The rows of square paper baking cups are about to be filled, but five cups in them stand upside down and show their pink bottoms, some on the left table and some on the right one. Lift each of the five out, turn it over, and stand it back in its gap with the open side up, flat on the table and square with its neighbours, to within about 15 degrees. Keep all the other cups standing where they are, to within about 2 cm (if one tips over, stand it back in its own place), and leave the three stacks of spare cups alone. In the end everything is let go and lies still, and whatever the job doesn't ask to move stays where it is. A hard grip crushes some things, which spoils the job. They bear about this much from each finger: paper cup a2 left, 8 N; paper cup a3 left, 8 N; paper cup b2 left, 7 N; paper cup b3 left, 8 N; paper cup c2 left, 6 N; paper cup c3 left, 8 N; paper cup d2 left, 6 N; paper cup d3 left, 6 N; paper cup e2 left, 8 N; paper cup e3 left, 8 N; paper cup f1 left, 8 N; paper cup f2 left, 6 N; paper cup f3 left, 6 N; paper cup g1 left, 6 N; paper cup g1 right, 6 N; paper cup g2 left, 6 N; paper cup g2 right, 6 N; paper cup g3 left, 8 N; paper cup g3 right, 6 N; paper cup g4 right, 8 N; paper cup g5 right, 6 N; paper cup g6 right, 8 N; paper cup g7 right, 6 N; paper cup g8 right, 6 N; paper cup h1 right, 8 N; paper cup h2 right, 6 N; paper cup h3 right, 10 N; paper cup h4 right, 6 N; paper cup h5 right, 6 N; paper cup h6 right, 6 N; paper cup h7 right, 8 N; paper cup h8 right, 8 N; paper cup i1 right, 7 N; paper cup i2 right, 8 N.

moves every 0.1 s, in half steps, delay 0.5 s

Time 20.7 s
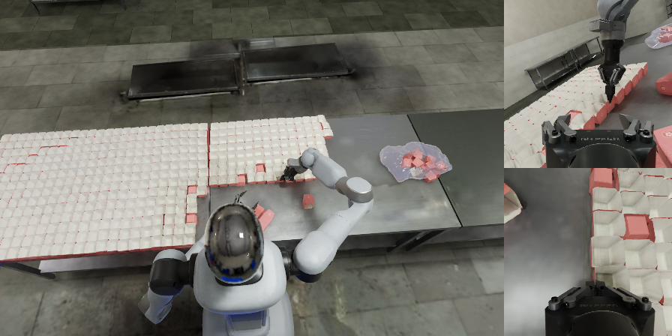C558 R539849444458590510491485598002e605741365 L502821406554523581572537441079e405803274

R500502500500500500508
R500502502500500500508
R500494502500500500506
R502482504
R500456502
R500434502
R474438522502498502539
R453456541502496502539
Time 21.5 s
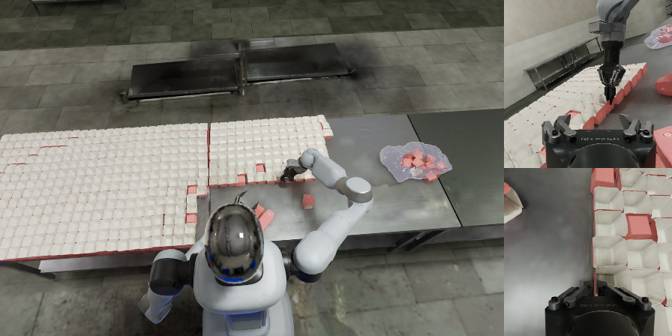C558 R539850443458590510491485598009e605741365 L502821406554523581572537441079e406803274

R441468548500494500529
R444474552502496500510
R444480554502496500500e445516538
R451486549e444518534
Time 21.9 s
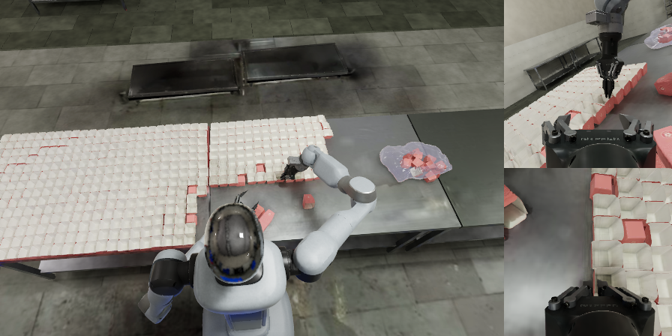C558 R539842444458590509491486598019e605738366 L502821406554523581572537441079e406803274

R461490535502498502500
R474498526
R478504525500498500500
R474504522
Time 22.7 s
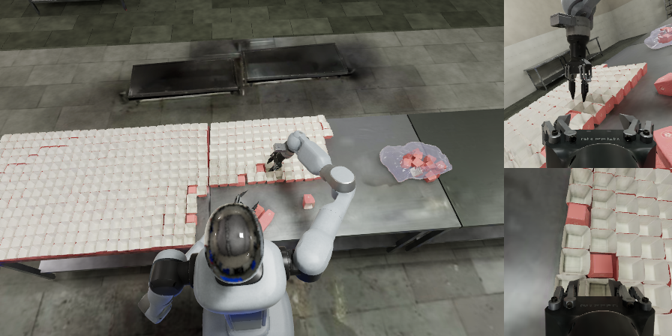C558 R520837458458591507484485598048e588740377 L502821406554523581572537441079e406803274

R489500509500498500500
R489500509
R491498509
R493500508
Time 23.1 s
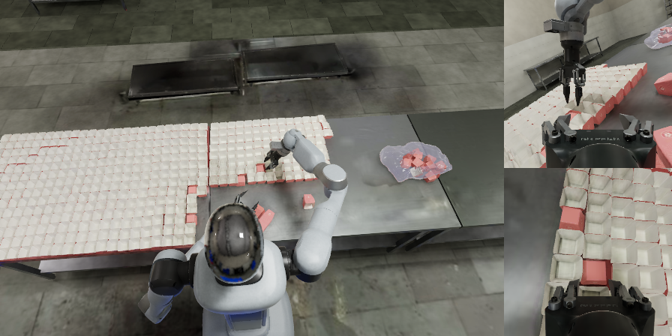C558 R517838462458590507484485597048e583742380 L502821406554523581572537441079e406803274

R496500506
hold
hold
hold
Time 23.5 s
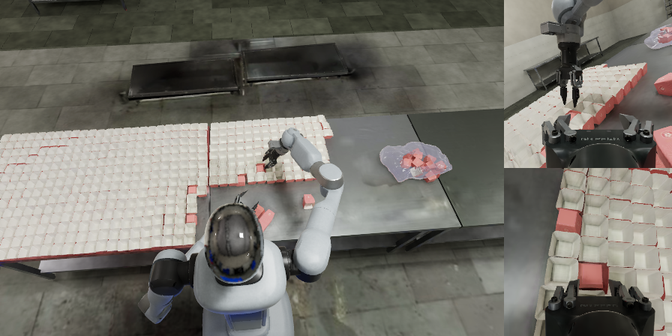C558 R515839463458590506483485597048e580742381 L502821406554523581572537441079e406803274

hold
R492508497
R482518495
R480528493
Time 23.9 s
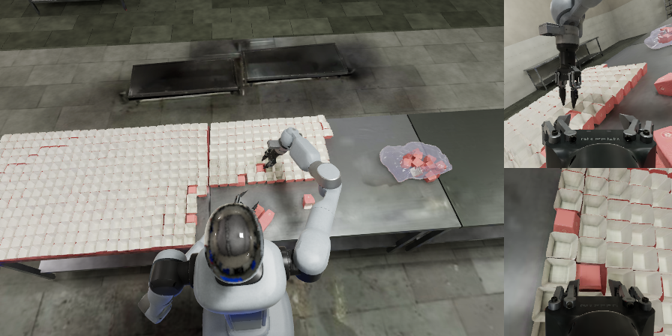C558 R514839464458590507483485597048e578743381 L502821406554523581572537441079e406803274

R484530495
R494534500
R498534502
R502524504
R504514504
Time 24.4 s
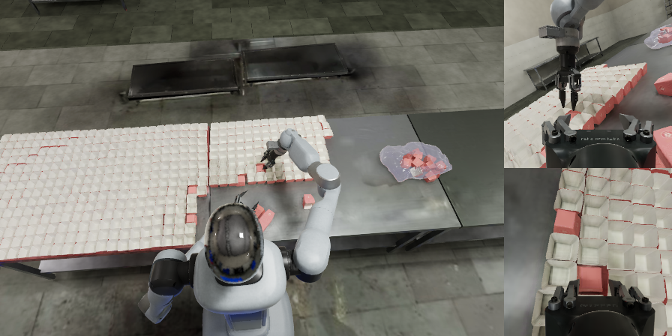C558 R512842463457590506483485597048e577744381 L502821406554523581572537441079e406803274

R502506504500500500490
R502504502500498500490
R500500500500500500493
hold
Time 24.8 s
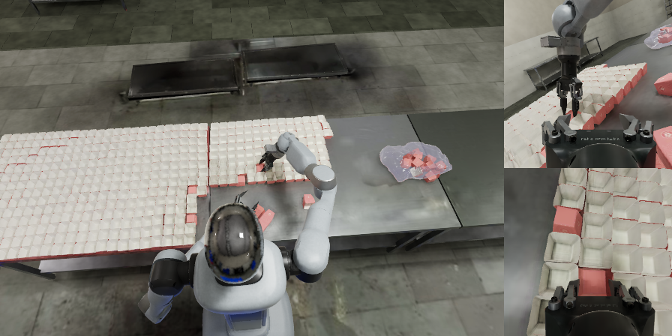C558 R511847462457590506483485597048e574747382 L502821406554523581572537441079e406803274

hold
hold
R500492500500502500500
R500482500500506500500
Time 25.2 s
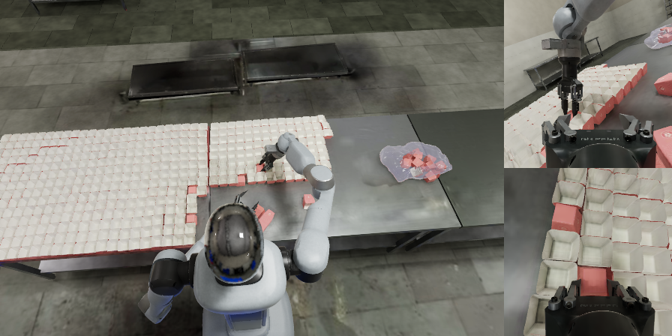C558 R511848463457590506482485597041e573748382 L502821406554523581572537441079e406803274

R500464500500512500500
R498448502502514500500
R494434502502508502500
R492426501
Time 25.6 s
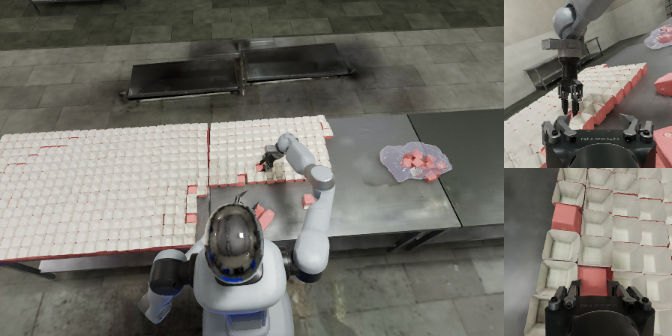C558 R511848463458590506483486597041e575747382 L502821406554523581572537441079e406803274

R497426480499514510500e564488472
R501430456497528518500e598502447
R503452432495530520500
R495466423495524518500
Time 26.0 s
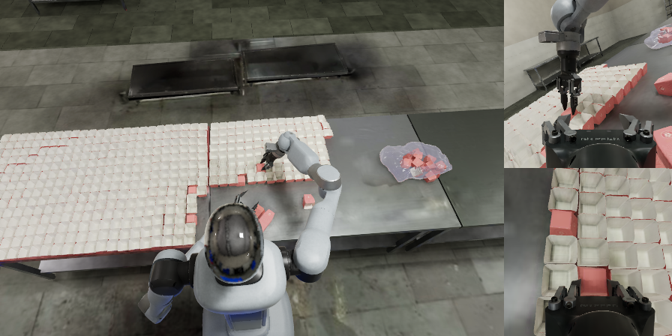C558 R511840462459591509491486599041e582744379 L502821406554523581572537441079e406803274

R494480437497516514500
R496482440497518514500
R497482432495524516500
R498486438497518514500
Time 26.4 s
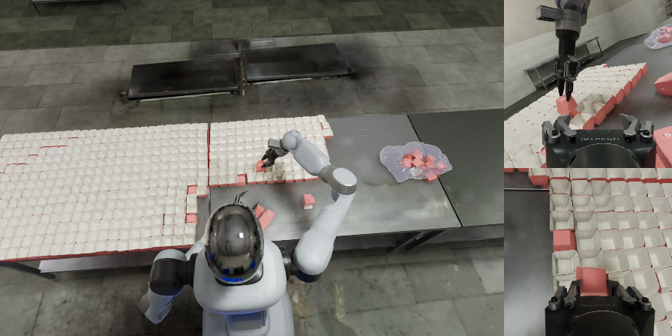C558 R512829458454588514506487599041e593742374 L502821406554523581572537441079e406803274

R496488438497518514500
R495486431495524516500
R498492438495520512500
R492492435497518512500
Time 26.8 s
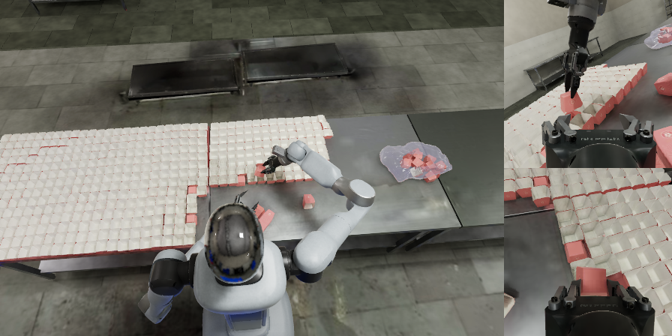C558 R512824444447582521526493596041e608744360 L502821406554523581572537441079e406803274

R489488431497524516500e536492440
R492494435495518514500e531486452
R486498437495518512500
R480496442495520512500
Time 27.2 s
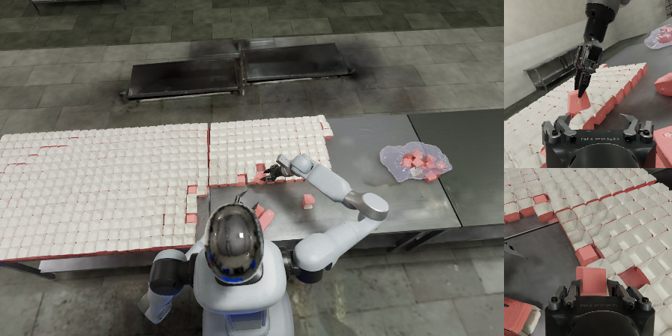C558 R512822432443577527541499591041e617746348 L502821406554523581572537441079e406803274

R476498438495516512500
R484496465497510508500
R486496473
R483494481
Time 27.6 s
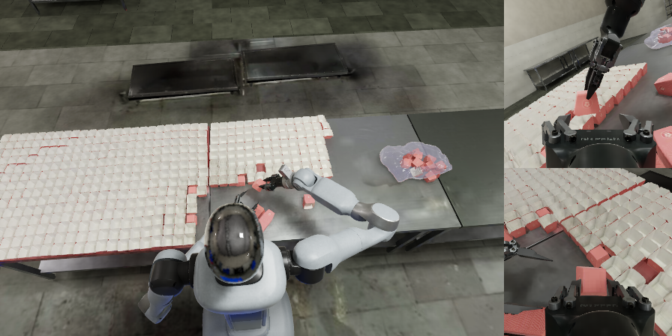C558 R511820422440572535555505583041e623746338 L502821406554523581572537441079e406803274

R481494479e502490506
R485496481e501486508
R489494485
R493496489
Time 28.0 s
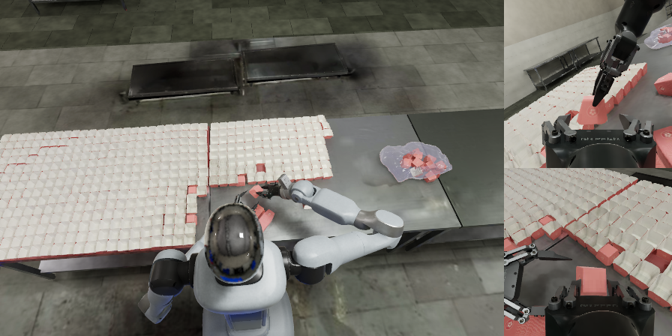C558 R507820413439570538561511578041e625746334 L502821406554523581572537441079e406803274

R493496491
R493498491
R491498489
R491500487
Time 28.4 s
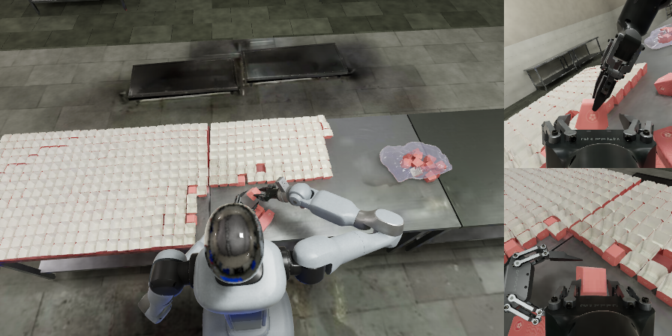C558 R505820410439570538561511578041e625745334 L502821406554523581572537441079e406803274

R493500491e499490508
R496500496e500488506
hold
hold
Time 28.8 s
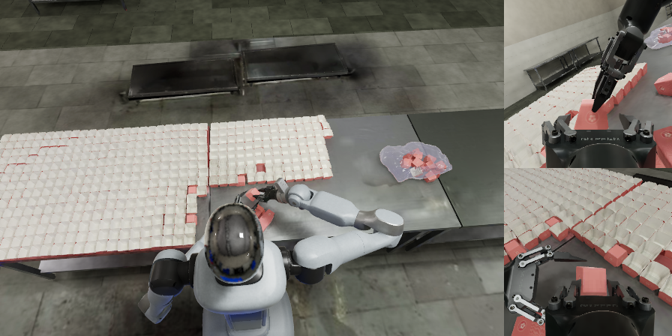C558 R503819408439570538561510578041e625745334 L502821406554523581572537441079e406803274

hold
hold
hold
L500500502500500500464
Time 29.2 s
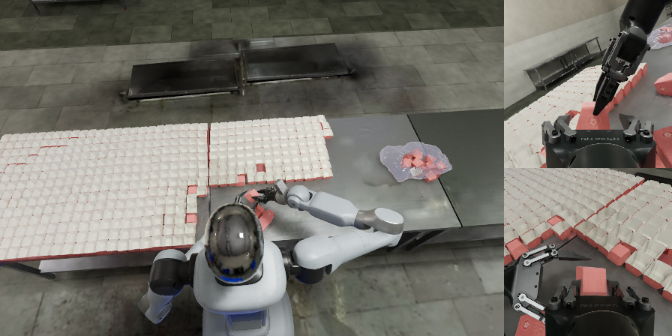C558 R502819407439570538561511578041e625744335 L502821406554523581572537441079e406803274

L498502504500500500464
L498502504500500500473
L500500502500500500491
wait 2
R500498500500500500507
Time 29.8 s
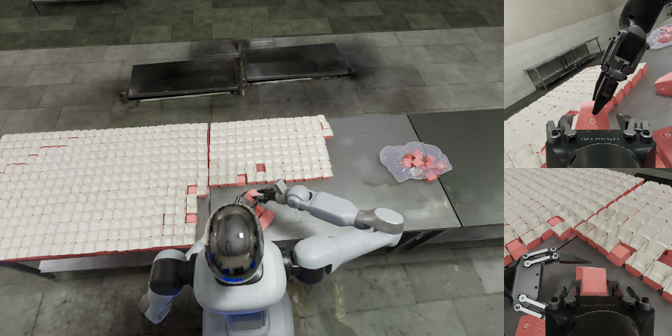C558 R502819407439570538561511578041e625744335 L502821406554523581572537441052e406803274

R500498500500500500507
R508482499500500500506
R518468499
R516472503e511472491
R504480494502500500467e506478496
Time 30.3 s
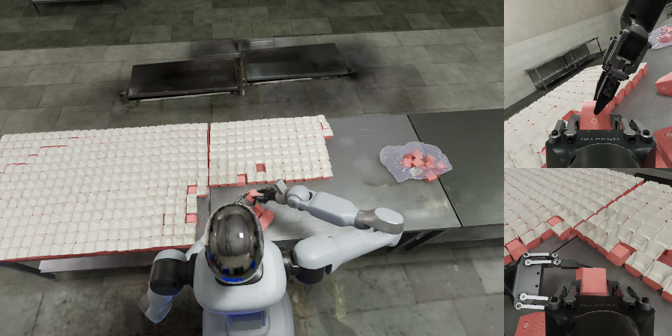C558 R502819407439570538561511578042e626743335 L502821406554523581572537441046e406803274

R497486484500500498467
R497486484500500500476
R497488486500500500493
R501490492
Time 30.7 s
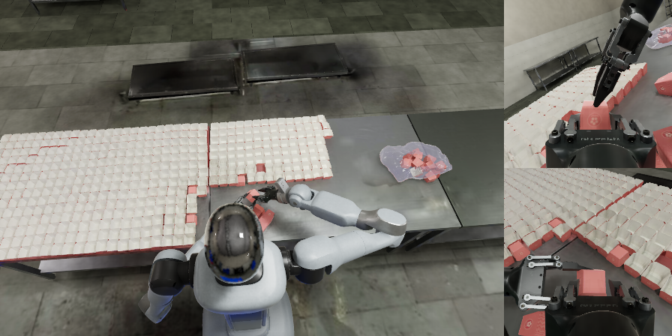C558 R504815407439570538561511578048e626741334 L502821406554523581572537441046e406803274

R499490492
R500490494
R500490494
R500490494e502484502
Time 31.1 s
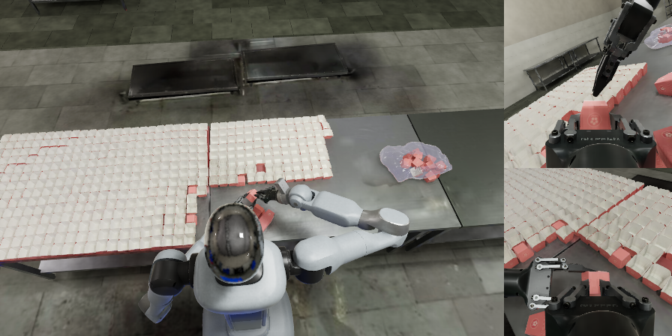C558 R503812404439570538561511578016e627739333 L502821406554523581572537441046e406803274

R500494496e502482504
R502500498 L498500500526512536500
R504502502 L498500500551522572500
R504502502 L500502500558526584500
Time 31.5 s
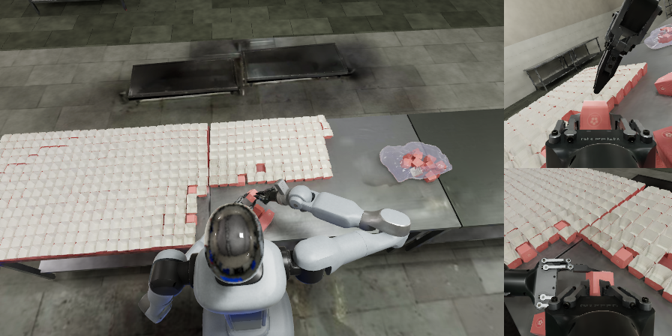C558 R503810402439570538561511578016e628738332 L502821406554523581572537441046e405803275

L506502496559528582500
L502502496558528584500
L500504496556526584500
L502502496557526582500e466476552
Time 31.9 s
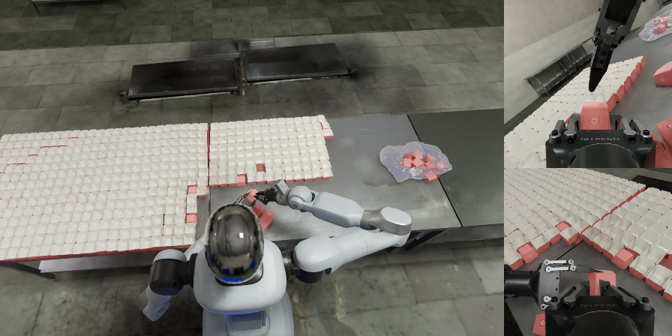C558 R502809401439570538561511578016e628736333 L502821406554522581560556444046e401802278

Re500486506 L502502496558526584500e473478546
Re500484506 L502506496556526584500
L502504498556526584500
L500504498556526584500
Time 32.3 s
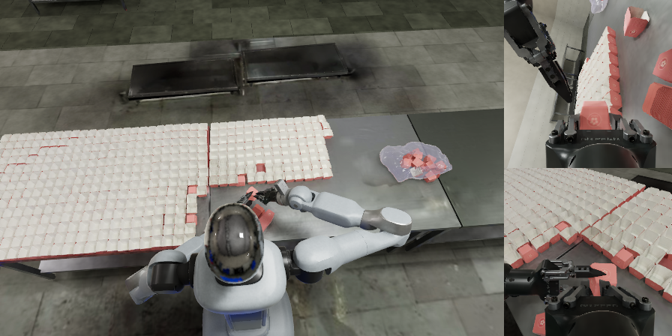C558 R503809401439570538561511578016e628736333 L502822406556522580502596473046e389796292

L500506496556526584500
L498506498556526584500
L498506498556526584500e488480529
L496506500558526584500e490478531
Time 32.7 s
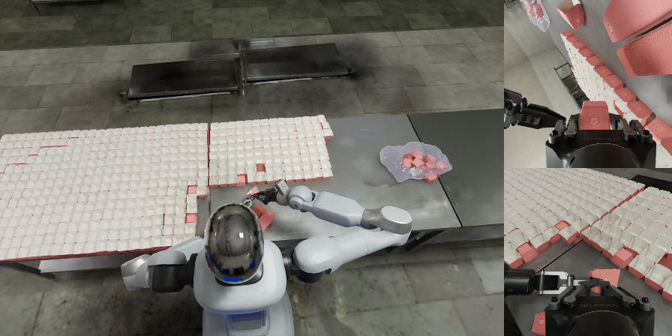C558 R503809402439570538561511578016e628734333 L503822406557522579437574524046e382790304

L496506500558524584500
Re500488506 L496506502533512548500
Re500488506 L498504500507504513500
L496504500
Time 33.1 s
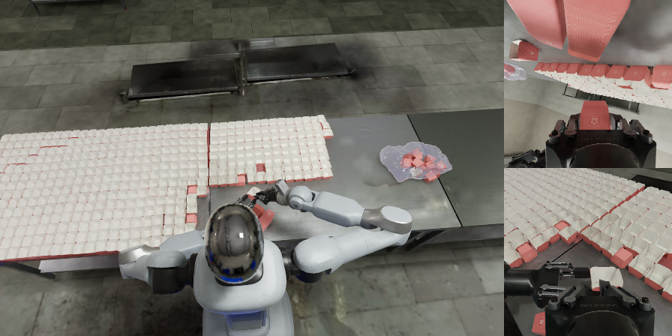C558 R503810402439570538561511578016e628734333 L503822406558524578419508558046e379785313

L496502500
hold
hold
hold
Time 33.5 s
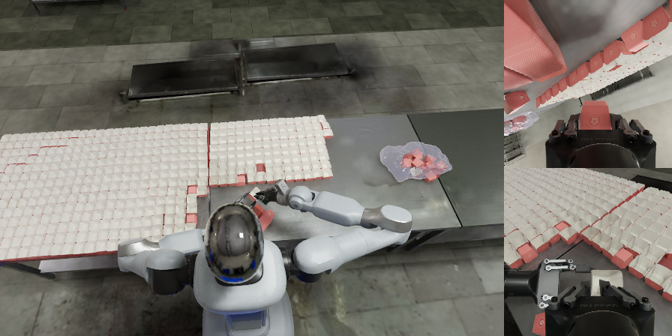C558 R503810402439570538561511578016e628733334 L502822406557525578430465563046e377782318

hold
hold
hold
R492518503
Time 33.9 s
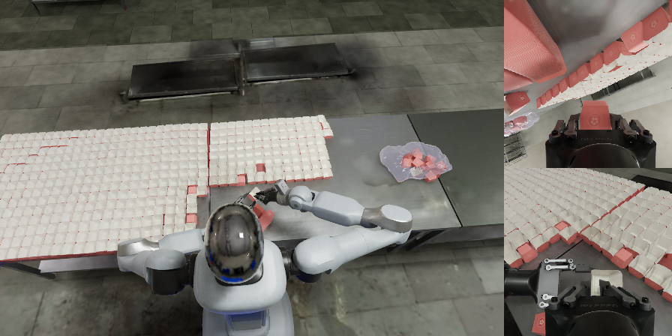C558 R503810401439570538561511578016e628733334 L502823406557526578431464563046e377781318

R484536505
R482546503
R484544503 Le498484530
R492528501500500500489 Le498478536
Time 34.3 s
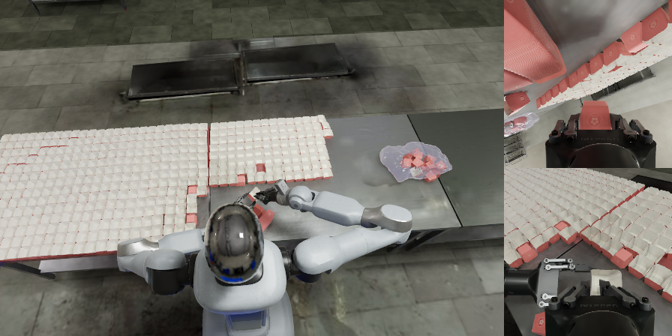C558 R503810402439570538561511578016e627733335 L502823406557526578431464563046e377781318

R498516498500500500489 L500496502
R500506498500500500494
hold
L498500500500498500534
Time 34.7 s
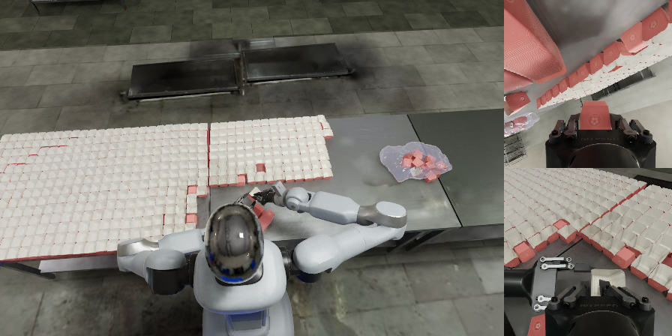C558 R499816403439569539561510578016e625735339 L502823406557526578431465563046e377781319

L498500500500498500534
R521500521 L500500500500500500525e498482528
R541498543 L500498500500500500508e498480532
R537496543
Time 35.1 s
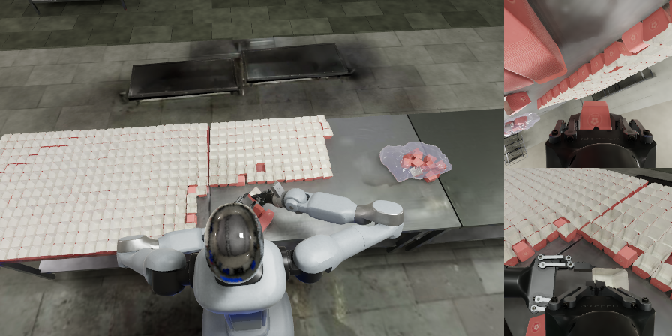C558 R499818403439569539561510578002e625736340 L502823406557526578431464563046e377779322

R529496550503490492500 L500502498478490470500
R526498558505476486500 L498502500458482441500
R528494566507482486500 L500498500465484450500
R520500563505482486500 L500498502465484450500
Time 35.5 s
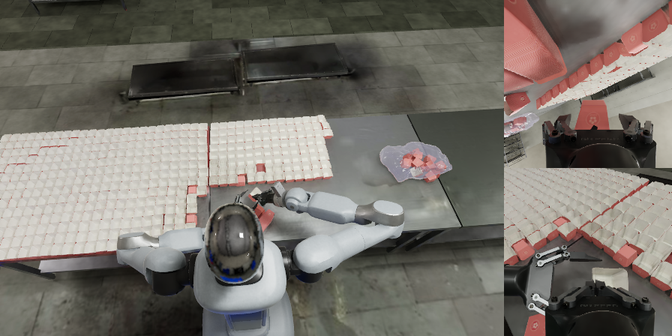C558 R502818406439570538561511579002e625736340 L502822406557526578431464562079e376778323

R511506567505474486500 L502500500456480437500
R512506565505480488500 L500500500464484447500
R512508565505482486500 L502500498463484449500
R507514567505476484500 L500500500454480439500
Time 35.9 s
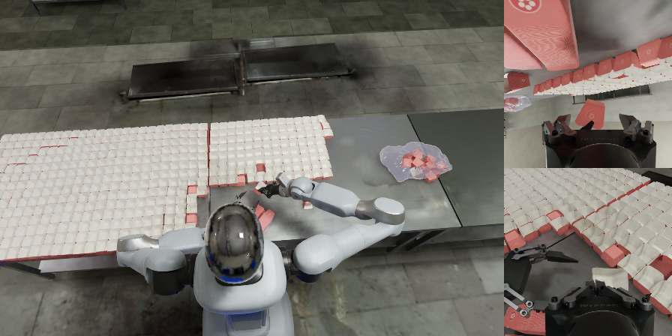C558 R508819416440573533553505585002e623734343 L502823406557525578420499559079e377780321

R506508565505482488500 L504500500464484447500
R508512565505482488500 L502500500463484449500e515526459
R505520567505476484500 L502506500454480439500e520534445
R504514560505480486500 L502502500461484449500
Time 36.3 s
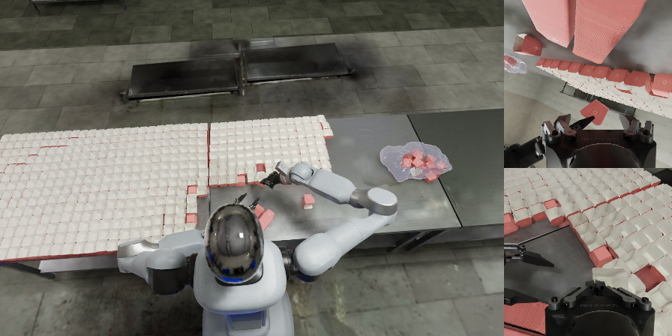C558 R510821426443578525537498593002e618732352 L502823406558524578423548542079e378783315

R504516560505480486500 L504502500462484447500
R503526566505476484500 L504502498454482437500
R500520558505482488500 L506504496463484449500e530530448
R502530554505482486500 L508502497461486449500e538532444
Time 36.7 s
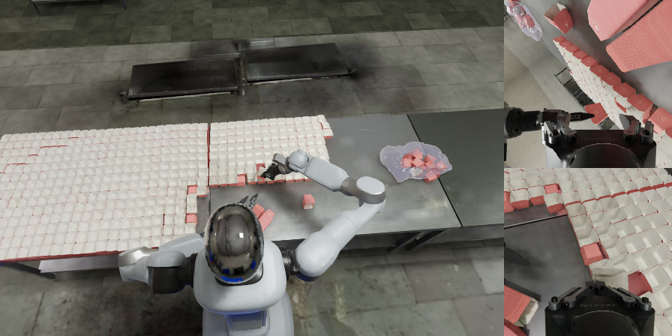C558 R511824439447583518521492597002e608730363 L502822406557522579449585513079e380788307

R504546552505476482500 L510504495450482434500
R499538540503480486500 L508500499463486449500
R503542518500492494500 L514500495469490456500
R508546507 L514500495467490454500
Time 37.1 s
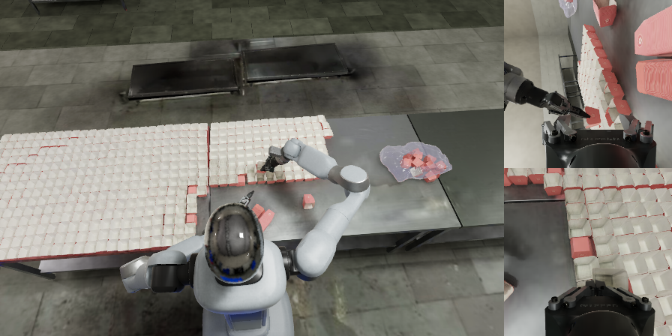C558 R510829450452587513505487599002e596730374 L501822406556521580486598484079e384793297

R504550496 L516502495469490458500
R500538498e494532498 L516500495474494466500
R500524500e496524498 L519498493483498479500
R496518498 L519498493484498477500
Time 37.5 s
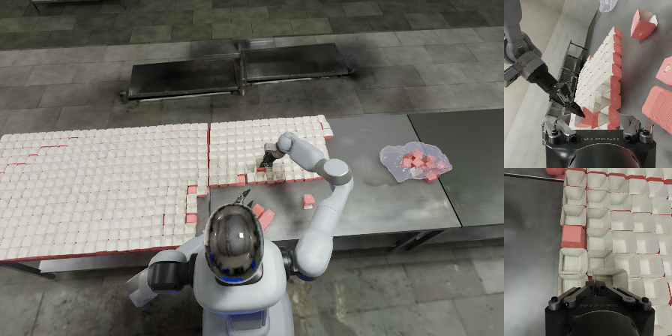C558 R510836458458590510491485598002e585732380 L501821407555521581527587459079e391797286

R496514500 L522498494480498471500
R496516500 L522498494480498473500
R498514500 L522500494484498477500
R498512500 L523498492485500479500
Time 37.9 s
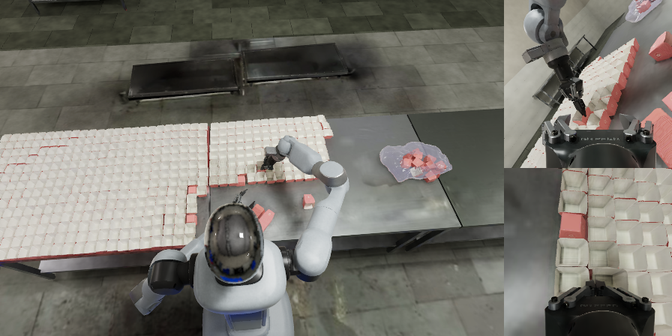C558 R511844457459591510491485598002e583737381 L499822407553522582550570449079e397800280

R498512500 L522498494485500481500
R498512500 L522496496485500481500e527510492
R500512498 L526496494487500481500e527510492
R500506498 L524494494493504487500
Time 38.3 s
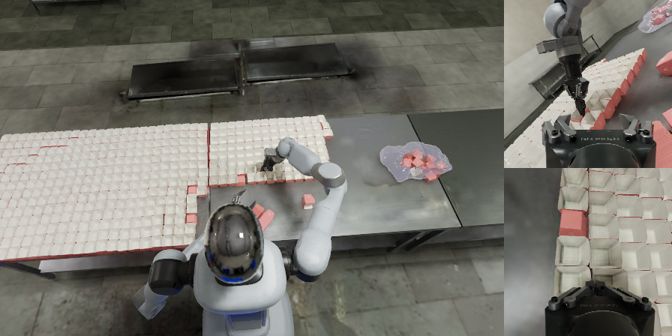C558 R511847457458590510491485598002e582739381 L499822407553522582564553444079e400801276

L527494492498506496500
L524494494498506498500
L527496492498506498500
L527494492498506498500
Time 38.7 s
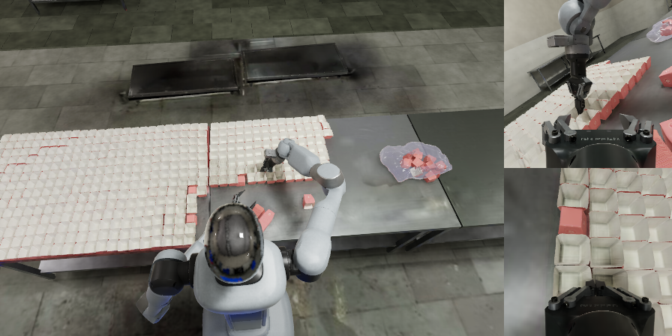C558 R511849457458590510491485598002e581740381 L499822407552523582572541443079e404802274

L527494492498506498500
L518494495
L510496499
L506498498
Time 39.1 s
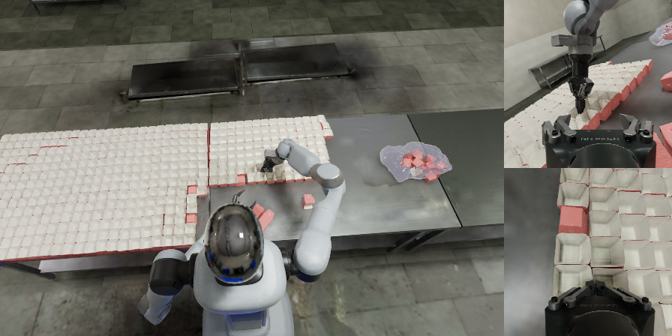C558 R511850457458590510491485598002e581740381 L499822407552523582573538443079e405802273

L504500498
hold
hold
hold
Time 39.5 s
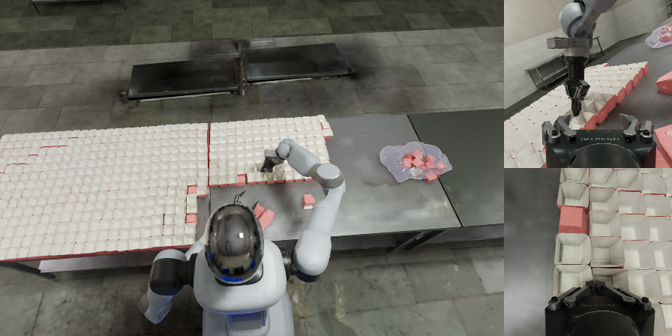C558 R511850457458590510491485598002e581740381 L501822406554523581572537442079e405803274

hold
R500500502500500500507
R500500502500500500508
R500494502500500500506
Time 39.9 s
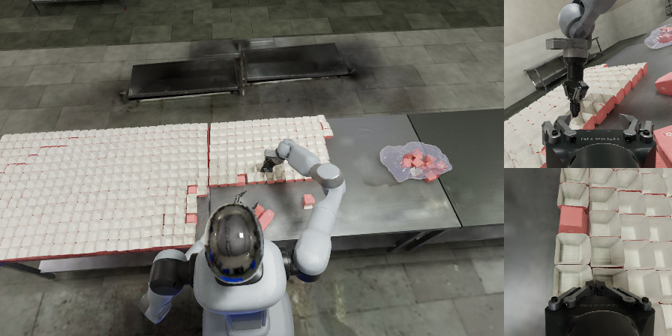C558 R511850457458590510491485598002e581740381 L502821406554523581572537441079e405803274

R502484502
R500458502
R500436502
R473440490502502502539
R447456476502502502539
R442472470500500502529
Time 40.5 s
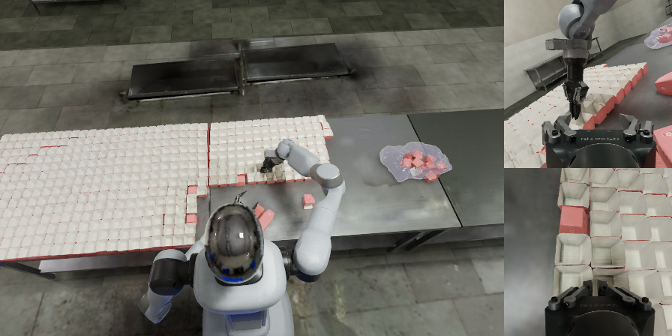C558 R511850457458590510491485598009e581740381 L502821406554523581572537441079e405803274

R442478472500500502510e502504498
R444482474e500510498
R442486470500502502500
R463492481
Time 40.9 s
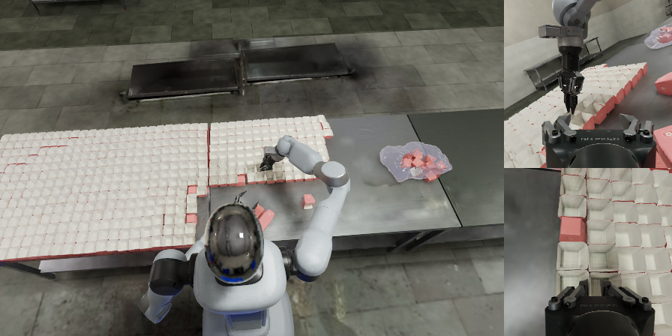C558 R507840454459591511493485599038e584735380 L502821406554523581572537441079e405803274

R469498486
R473502488
R471502486
R475500488
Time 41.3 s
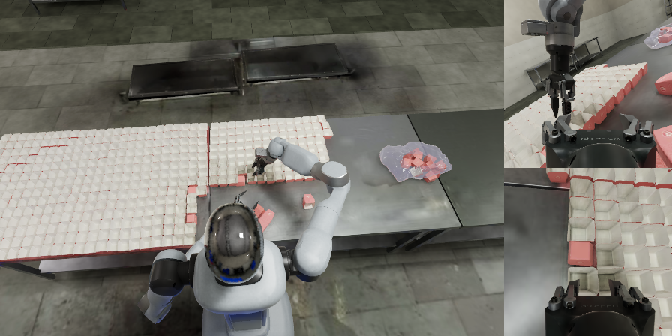C558 R497837449459591511494485599047e584735380 L502821406554523581572537441079e405803274

R480500493500502502500
R482500493
R484500493
R484498495
